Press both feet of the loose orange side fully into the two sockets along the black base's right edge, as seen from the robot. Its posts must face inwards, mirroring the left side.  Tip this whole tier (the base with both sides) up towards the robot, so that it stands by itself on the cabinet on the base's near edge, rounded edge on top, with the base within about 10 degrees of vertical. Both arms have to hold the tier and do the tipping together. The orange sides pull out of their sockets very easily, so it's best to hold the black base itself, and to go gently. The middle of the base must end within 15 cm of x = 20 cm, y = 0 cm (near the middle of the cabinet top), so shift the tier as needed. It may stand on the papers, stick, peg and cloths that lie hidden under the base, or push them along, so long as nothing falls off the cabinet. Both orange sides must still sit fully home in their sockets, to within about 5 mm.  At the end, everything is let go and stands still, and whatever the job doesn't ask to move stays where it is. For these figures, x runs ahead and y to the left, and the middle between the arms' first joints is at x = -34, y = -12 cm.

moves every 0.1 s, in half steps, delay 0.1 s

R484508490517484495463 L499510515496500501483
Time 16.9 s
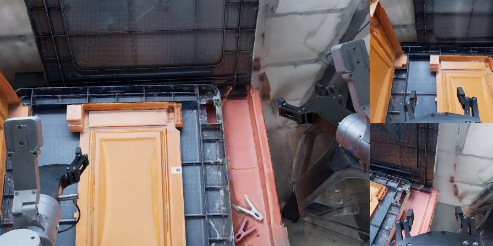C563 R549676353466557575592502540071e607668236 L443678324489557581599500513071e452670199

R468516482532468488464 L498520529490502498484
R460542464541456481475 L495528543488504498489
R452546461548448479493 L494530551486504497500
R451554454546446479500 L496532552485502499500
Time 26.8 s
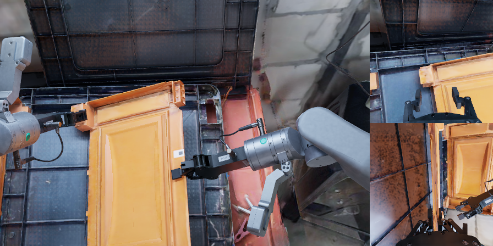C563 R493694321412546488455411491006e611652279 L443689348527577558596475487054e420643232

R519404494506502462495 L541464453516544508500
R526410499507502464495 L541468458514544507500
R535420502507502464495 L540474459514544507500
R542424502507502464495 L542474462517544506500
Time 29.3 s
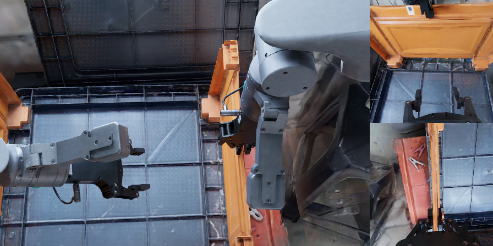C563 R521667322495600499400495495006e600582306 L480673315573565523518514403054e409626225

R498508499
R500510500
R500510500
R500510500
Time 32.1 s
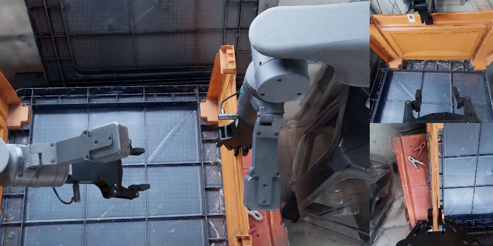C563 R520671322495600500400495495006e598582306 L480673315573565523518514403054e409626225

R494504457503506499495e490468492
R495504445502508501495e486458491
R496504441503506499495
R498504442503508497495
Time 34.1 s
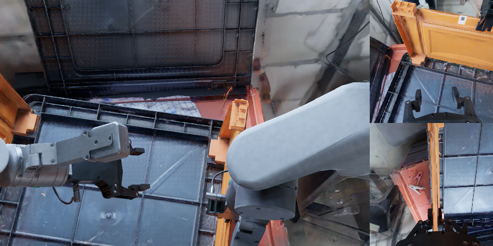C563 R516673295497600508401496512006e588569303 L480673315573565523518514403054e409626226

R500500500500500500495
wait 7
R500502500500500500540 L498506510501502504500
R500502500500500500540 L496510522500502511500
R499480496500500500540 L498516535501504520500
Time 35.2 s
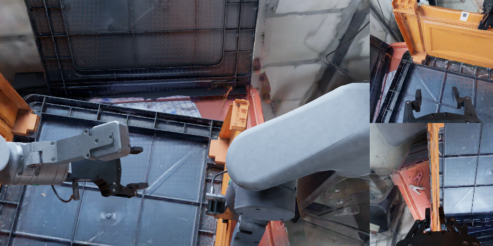C563 R516673295497600508401496513033e589568302 L479675318570568523517515403054e410626229

R498458493501500498524 L494520547502506524500
R518438521500498513511 L497520550501506526500
R539428550499496527500 L494522551501506526500
R558462581500498540500e677532446 L497524550501508526500
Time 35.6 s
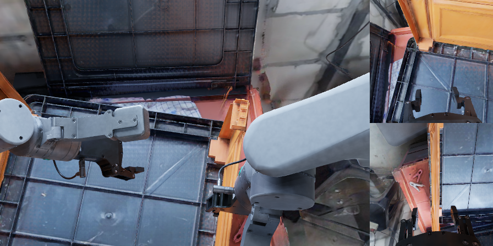C563 R520662298489599507401488510057e602569298 L477680328556580521510519402054e414625240

R565500596502498548500e677570435 L494526551501506526500e526472563
R569530596502504548500 L496528552501506526500e529470562
R564542594505506551500 L492532552502506529500
R553556583510510548500 L496536552503506527500
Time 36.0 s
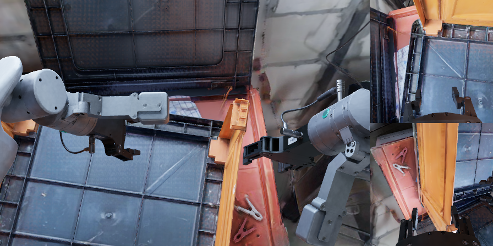C563 R531665319453588511412453505057e631582286 L474687339539590521503521402054e420621252

R540566576515514546500 L495538549501506526500
R524574562520514544500e537574462 L494542551500506528500
R516582555521516542500e516564487 L496544552500506528500
R505588544518516543500 L499546551501506526500e567486556
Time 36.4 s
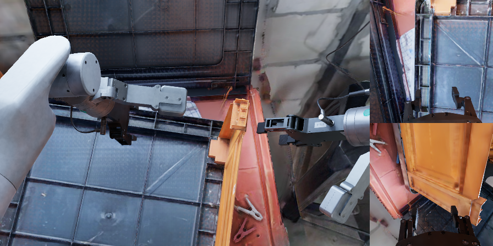C563 R535677335428563530435424501057e640597279 L472696349521596520495522403054e431620263

R499592542519512541500 L496548552501506526500e576488555
R491596537519508541500 L493538542500506523500
R487596536519506541500 L499530532500504517500
R483598534518502543500e416630550 L500516517502502507500
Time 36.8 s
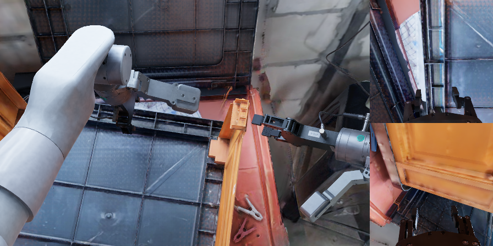C563 R532692345414528543464407490057e630612288 L470704359506598521488521403054e442619271

R478596537520500545500e400656527 L504506501
R483582528513502535500 L501504496
R486564516509502522500 L505504498
R495530513505502510500 L505504498
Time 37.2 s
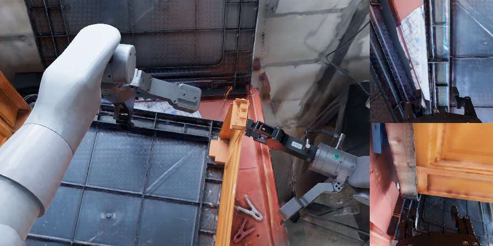C563 R528706352411499545491403478057e614634293 L470704359505598521488522403054e445619273

R499516502 L505502498
R505502504 L505502498
L505502498
L505502498
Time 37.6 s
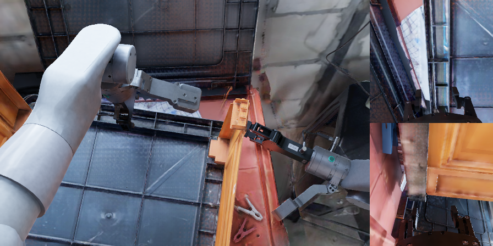C563 R528708352411498545491403479057e610639292 L470704359505598521488522403054e445619273

L505502498
L505502498
L505502498
L503502499
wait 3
L501518503
L502538505
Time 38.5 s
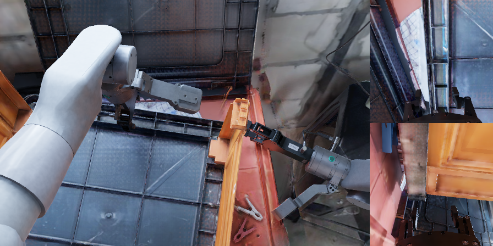C563 R528708352411498545491403479057e610639292 L471706359506598521487522403054e446620273

L501548504
L499548504
L499534504
L499524502
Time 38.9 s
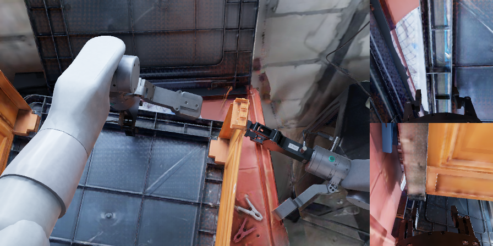C563 R528708352411498545491403479057e611639292 L472714360506598521487522403054e451624274

L497510501
L496504499
hold
hold
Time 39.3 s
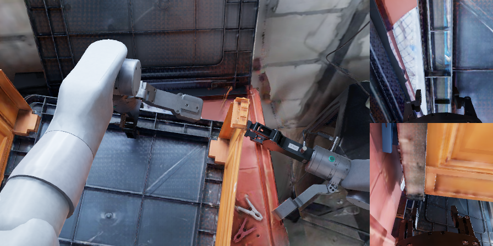C563 R528708352411498545491403479057e611639292 L472716360506598521487522403054e452625274

hold
hold
hold
hold
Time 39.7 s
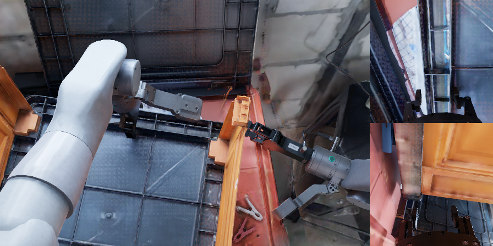C563 R528708352411498545491403479057e611639292 L471716360506598521487522403054e453625274

L499506502499502502460
L501514504499502502460
L504512501500500500460
L503510499501500498465
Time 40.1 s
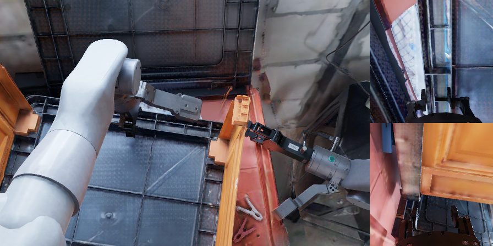C563 R528708352411498545491403479057e611639292 L471717361505598521486521403036e454625274

L503502499503500499465
L503496497503500499465
L503482497504500499490
L504470495507500498490
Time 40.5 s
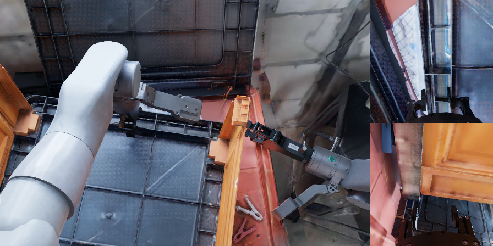C563 R528708352411498545491403479057e611639292 L471716360505597523487523404036e450625273

L503462497509500499490
L503460499509500499490
L504466501507502498490
L503470503507500498490
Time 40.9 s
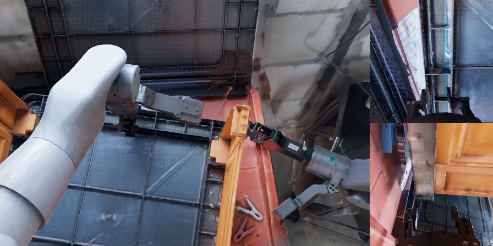C563 R528708352411498545491403479057e611639292 L471710359506596527487528405035e443623271

L502480505
L504486508
L503490510
L503490510
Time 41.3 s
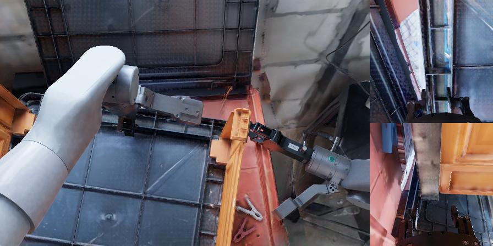C563 R528708352411498545491403479057e611639292 L471709359505596528487529405035e441622270

L503490510
L503490510
L504490508
L502490507
L502494505
L501494504
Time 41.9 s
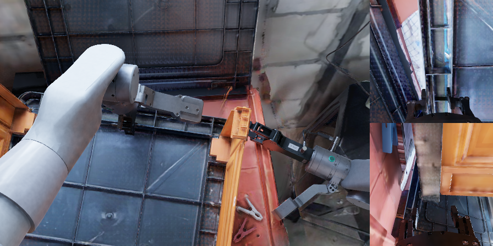C563 R528708352411498545491403479057e610638293 L471708359506596529487529405035e441622270

L501494504
R483510506498502493500 L501494503
R468522512495504483500 L501494503
R451506512499502491500 L502496505
R445494510 L502496505
R457494508501498504500 L501496503
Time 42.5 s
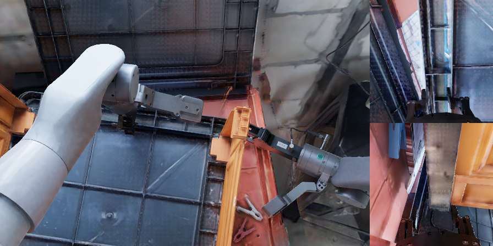C563 R520712354412506547484403481057e608638294 L471708359506596529487529405035e441622270

R472492507 L501496503
R486494503 L501496503
R492498499 L501496503
R496498501 L501496503
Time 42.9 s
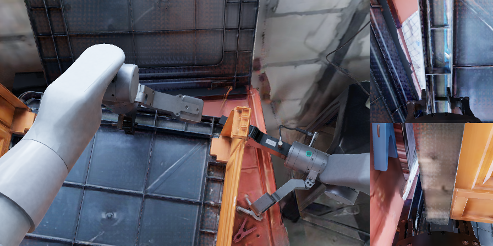C563 R518711355411504546485403480057e605639294 L471708359506596529487529405035e441622270

R496496501 L501496503
R496496501 L501496503
R496498501 L501496503
R496498501
R496496501
R496496501
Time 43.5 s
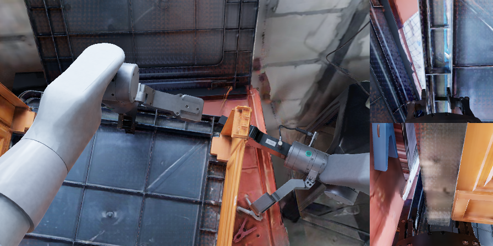C563 R517711355411504546485403480057e605639294 L472707359506595529487530405035e441621270

R496498501
R497498501
R496496501
R496496501
R496496501
R496496501
R496498501
R497498501
R497496501
R496496501
R496496501
R496496501
R496496501
R496496501
R497498501
R497498501
R496498501502500501460
R496498501501500503460 L500502500
R496500499500500500460
R501506498499500497463 L502500501
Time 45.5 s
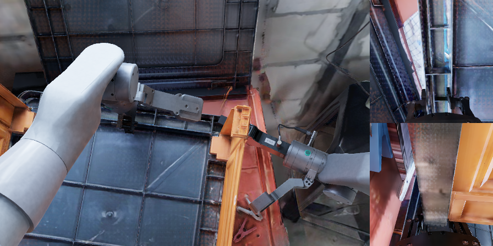C563 R517710355411503546486403479039e605640294 L471707360506595529488530405035e440621269

R501496498503498503463 L503492499503502499490
R499488497506498507463 L503484497504502499490
R497478497509496512490 L503476497507500498490
R497472497512496515490 L503470497509500499490
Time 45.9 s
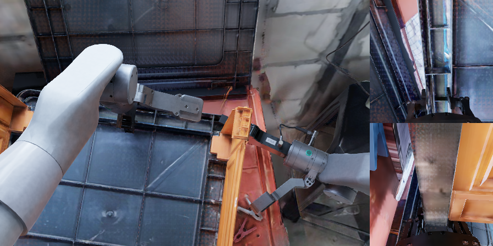C563 R517707355411497545491403475037e604641294 L471704359506594532488533406035e437621268

R495474496512496515490 L503474497509502499490
R494478493509496512490 L501480496509502499490
R493488495504496506490 L503490499
R495496496e501510492 L503496499
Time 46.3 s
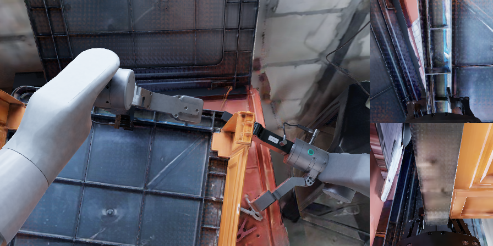C563 R517703355410487542499405470035e602643293 L471700359507593537488538408035e433619266

R495498496e503510491
R497500497 L504500499
R497500497 L504502501
R495500496 L504502501
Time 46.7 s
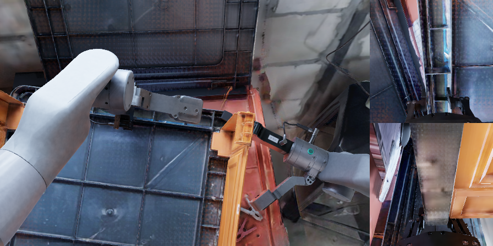C563 R517703355410487542499405469035e603644292 L471700359507592538488538408035e433619266

R495500496 L504502499
R495500496
R495500496
R495500496
R497500497
R497500497
R497500497
R497500497
R497500497
R497500497 L502504501498500499514
R497500497 L502506501497500501510
R497498497 L502512501493500502508
R496498499 L496520499489498502500
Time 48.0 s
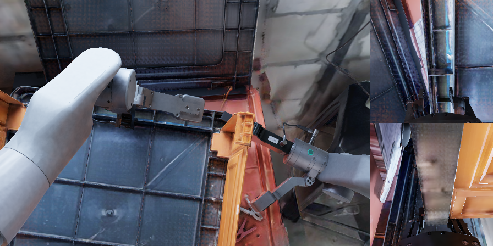C563 R517703355410487542499405470035e603644292 L472701359507593536487537408045e435619267

L494518498490496503500
R498496499 L494516498492498504500
R500496500 L493512495495498502500
R500496500 L493508495
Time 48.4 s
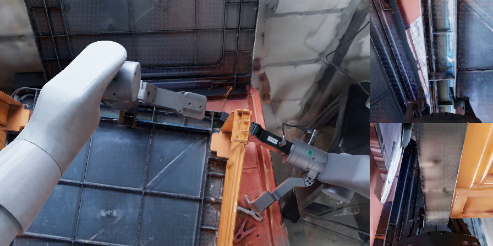C563 R517703355410487542499405470034e603644292 L473703360505594532487533406045e438620269

R500496500 L493506495
R500496500 L493506495
R500496500 L493506495
R500496500 L493506495
R500496500 L493506495
L495504496
L497504497
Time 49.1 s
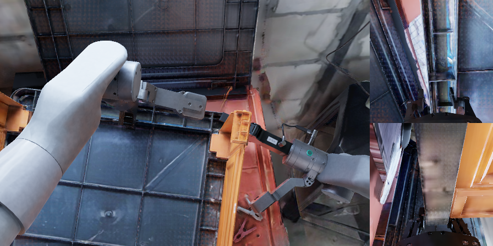C563 R516703354410487541500405470034e603644292 L472703360505595532487532406045e438620269

R501498503 L497502497
L497502497
L497502497
R503500503 L499502497
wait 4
L498504499498500499460
R501500503 L500504500498500499460
L499498504502500501466
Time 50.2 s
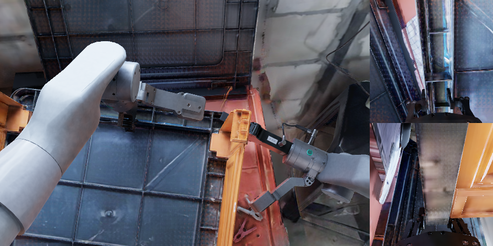C563 R517703355410487542500405470034e603644292 L472704359505595531488531406034e438620269

L499498504502500501466
R497486503504500499490 L495482507504500499466
R495470509506498500490e515492499 L494466511509498499490
R490446516511496500490e524480504 L490444516513496498490
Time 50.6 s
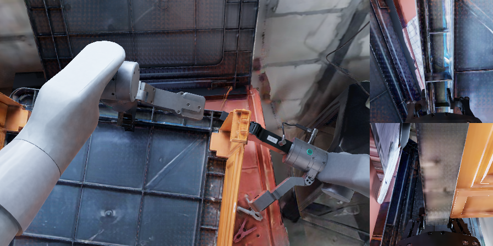C563 R516700355409486540499406467034e604642293 L471701359505594533489533406034e436618268

R489432519515498499490 L489430517515496499490
R485410524520496499490 L484406522520496499490
R481396529522494499490 L482392525525496496490
R481388529523492500490 L480382525527494497490
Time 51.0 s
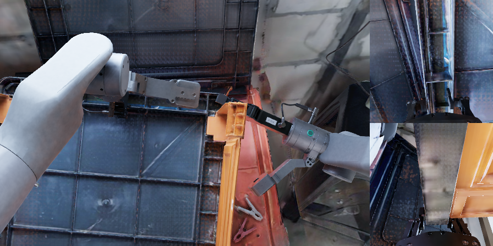C563 R513684360408482535500411455034e608635295 L468685362505590544493544411034e429614264

R478386526526492499490 L478382520527494497490
R477388521526492499490e517460511 L479384518529494498490
R478394520526492499490e512466509 L478388513529492498490
R480402514525492501490 L480394508528492500490
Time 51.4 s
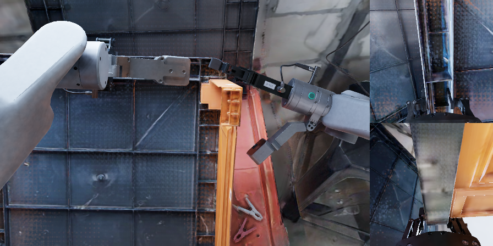C563 R508662364406478526501422438034e611626299 L464664364504580560499560420034e421609257

R477406511525492501490 L477396504530492500490
R476412506525492501490 L477404500530492500490
R478418503523490500490 L478408496528492500490
R479424499525490503490 L477414492530492500490
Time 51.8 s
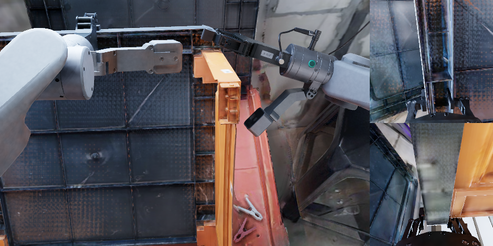C563 R504644366404475515505434425034e610620301 L459647364500568574503574432034e416607250

R478428496525492503490 L479416488530492500490e478510462
R477436492525492503490 L478426485529492502490e480514463
R478440490525492503490 L478430484529492502490
R479448488525492503490 L480436480529492502490
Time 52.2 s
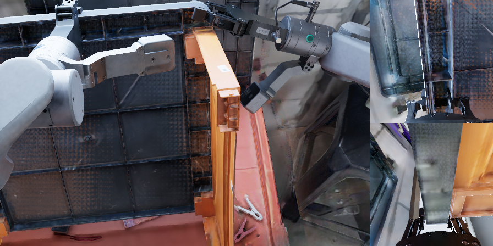C563 R500630365404471504511450414034e608616304 L455634360494552585506585448035e411608242

R480450484525492503490e490498505 L480438478529492502490
R482458479525494503490e495500502 L482446474529494502490
R486464476524496504490 L485450471528496504490
R488472470524496504490 L486458467528496504490
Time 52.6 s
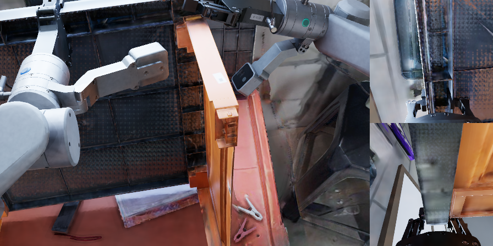C563 R496621360405470494516468407034e606614305 L452625355490535593506594466035e408611234

R490476469524496504490 L490462464528496504490
R494486464522496504490 L495472462526496503490
R500492466519498505490 L498478465524498504490
R501496473514498503490 L499482474518498502490
